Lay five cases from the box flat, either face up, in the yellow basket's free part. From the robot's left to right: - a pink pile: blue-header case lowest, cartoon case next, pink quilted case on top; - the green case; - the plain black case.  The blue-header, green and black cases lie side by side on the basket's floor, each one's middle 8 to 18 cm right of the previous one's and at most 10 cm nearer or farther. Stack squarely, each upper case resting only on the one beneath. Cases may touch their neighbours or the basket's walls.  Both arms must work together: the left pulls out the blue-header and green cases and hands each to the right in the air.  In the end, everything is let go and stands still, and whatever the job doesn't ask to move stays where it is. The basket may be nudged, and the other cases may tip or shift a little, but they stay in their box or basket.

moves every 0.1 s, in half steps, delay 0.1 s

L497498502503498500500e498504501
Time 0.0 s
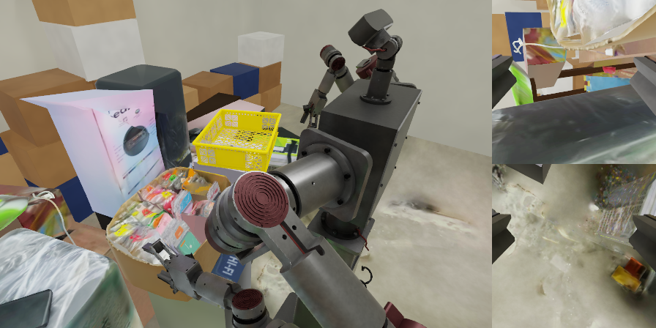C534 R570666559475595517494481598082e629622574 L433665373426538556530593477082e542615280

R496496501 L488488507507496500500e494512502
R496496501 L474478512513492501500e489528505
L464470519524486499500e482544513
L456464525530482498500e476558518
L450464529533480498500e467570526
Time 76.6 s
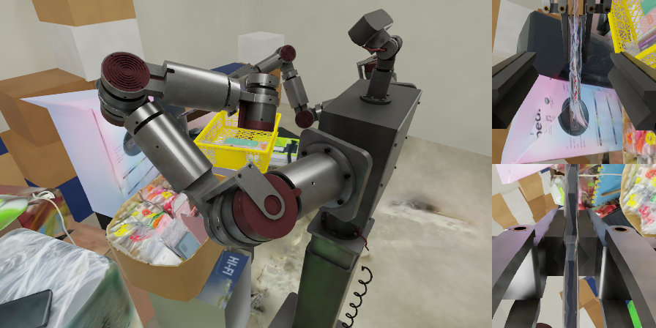C534 R462598480416536458548585478007e559625508 L475585464464541584548585478071e449540366

L500500500500500500510
hold
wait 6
R501502504503498500495e499500506
R501510514508496501495e499500516
R500522530517494503495e501502529
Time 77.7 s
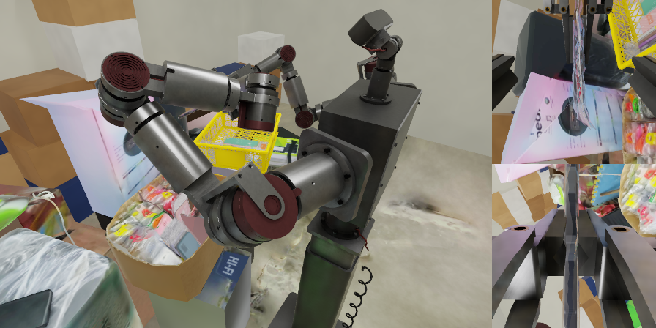C534 R462599481417537458548586481007e559625510 L475585464464541584548585478081e449540366

R500532544526494501495e505502544
R503542562531492502495e507502557
R507550577537488503495e512504568
R512558591540486500495e517502577
R517564601543484498496e521500583
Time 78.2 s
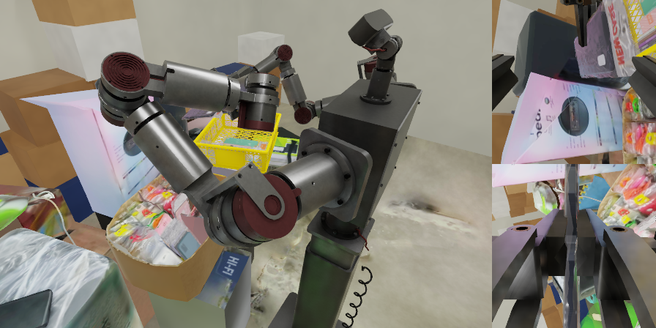C534 R464610497420547462545588514005e562625524 L475585464464541584548585478081e449540366

R524566614545484497496e531498589
R534568624545482497496e539498590
R543566630543480498496e546496590
R551562631539480496496e552494588
R560558632537480493496e555488586
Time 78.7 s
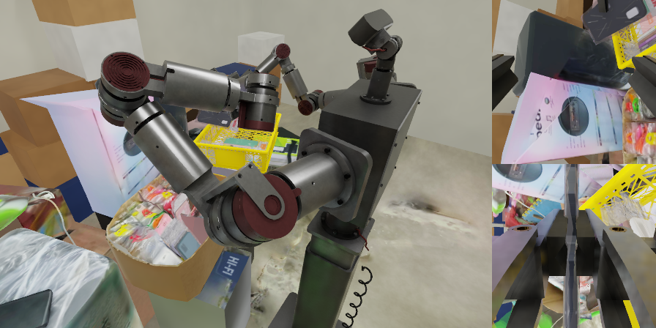C534 R473627526428562469539573557005e571624545 L475585464464541584548585478081e449540366

R567552629534482492496e559486581
R571544624531482495496e563486573
R574538614528482494496e564486564
R574532604524484495496e561484557
R570524592519486496496e557486547
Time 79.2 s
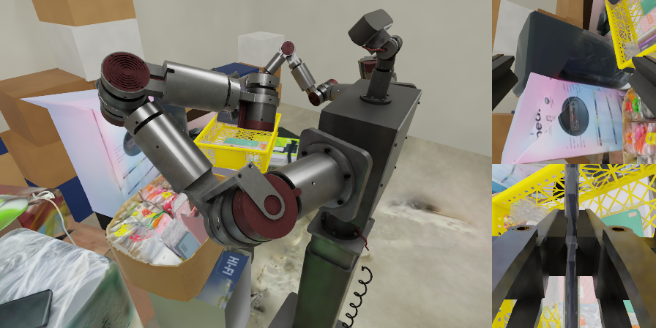C534 R491638556436573476528551582005e585621563 L475585464464541584548585478081e449540366

R561518577515490497496e551486539
R552512561510492497496e542488531
R540508545508494497496e531490522
R524506527504496499496e518494511
R508502511e508498504
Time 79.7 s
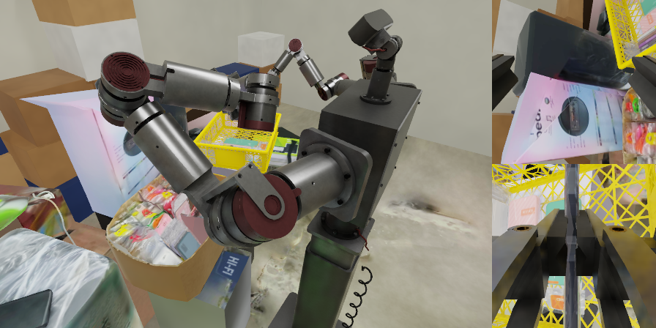C534 R503642569440577478522542588005e595619570 L475585464464541584548585478081e449540366

hold
hold
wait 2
R502512499
R502524499
R503528500
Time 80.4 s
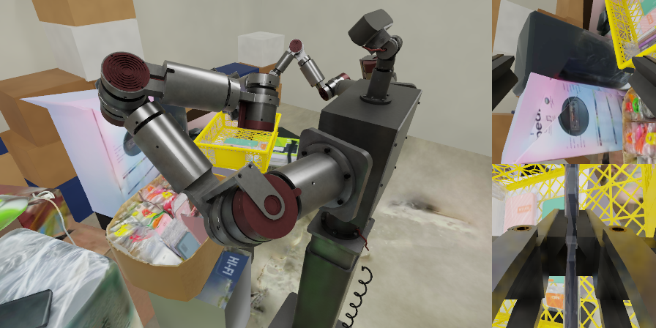C534 R503645569440577478522542588005e597620570 L475585464464541584548585478081e449540366

R502528499
R501530494e501522487
R501528494e499522486
R501530492
R502530493
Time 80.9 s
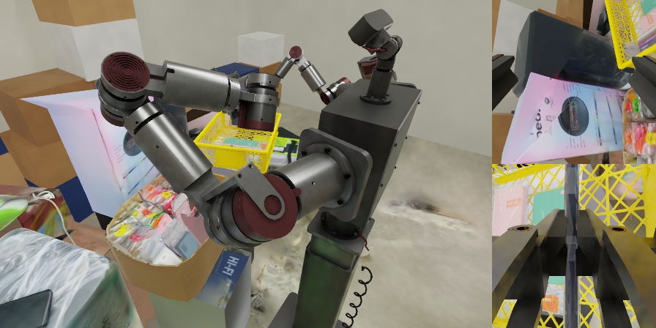C534 R503651569440577478522542588005e599625568 L475585464464541584548585478081e449540366

R501530494
R500528493
R500528490
R501528492
R501528492
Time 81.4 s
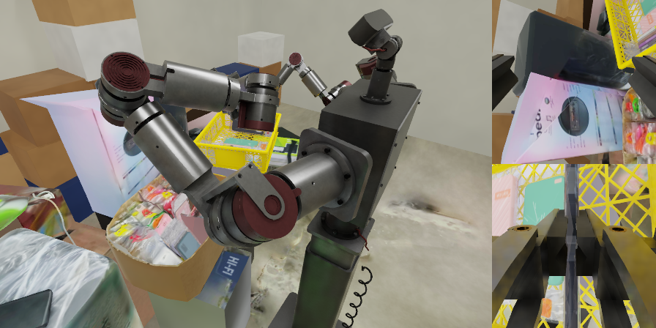C534 R504658567440577478522542588005e601629566 L475585464464541584548585478081e449540366

R500528490
R500520493
R501516494
R500516493
R499516496
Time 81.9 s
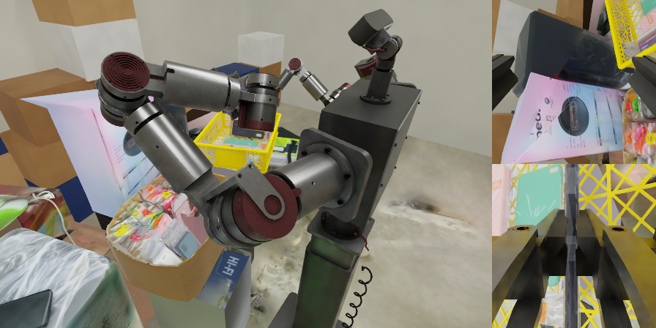C534 R504663566440577478522542588005e603632565 L475585464464541584548585478081e449540366

R500514497
R500508497499500498514
R500502497499500498513
R499498498500500500509
R500500500
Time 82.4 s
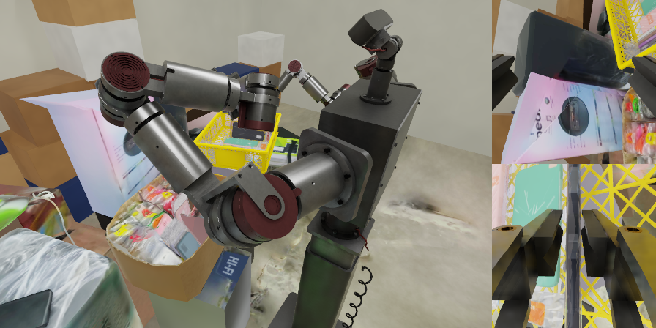C534 R503665565440577478522542588016e604633565 L475585464464541584548585478081e449540366

hold
hold
R507490517516500495500
R518480531534500492500
R515446524520504507500
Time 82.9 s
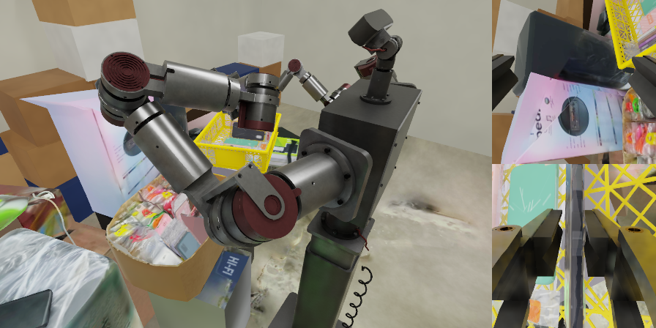C534 R505663568443581486523532592016e605632565 L475585464464541584548585478081e449540366

R514422509501508522500
R515418504493508525515
R517420503492508523515e533506501
R514434502491508521509
R513450501490508520500
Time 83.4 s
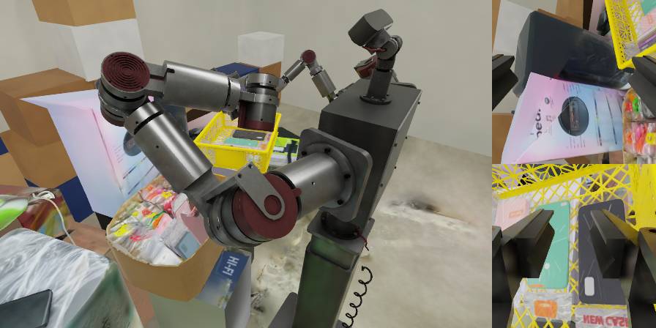C534 R508642569426567488522540589030e611631567 L475585464464541584548585478081e449540366

R508478501493504510500
R504498502
hold
hold
hold
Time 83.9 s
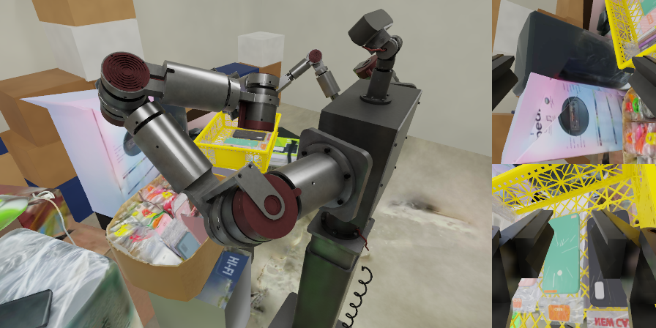C534 R509639569423563488522544587030e614633567 L475585464464541584548585478081e449540366

hold
hold
hold
hold
hold
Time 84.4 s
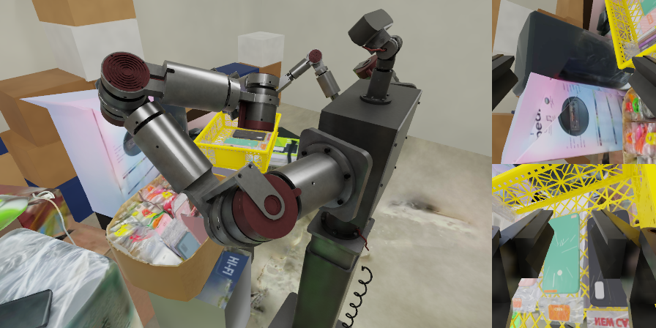C534 R509639569423563488522544587030e614633567 L475585464464541584548585478081e449540366

hold
hold
hold
hold
hold
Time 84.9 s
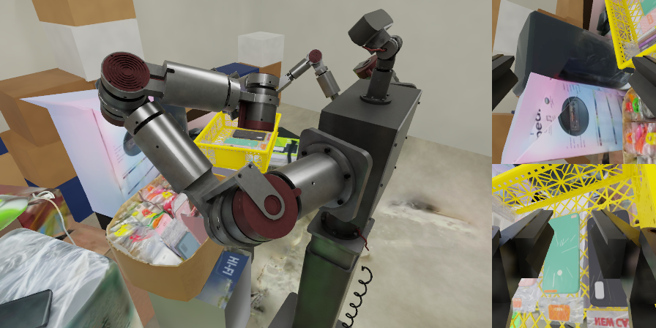C534 R509639569423563488522544587030e614633567 L475585464464541584548585478081e449540366

done
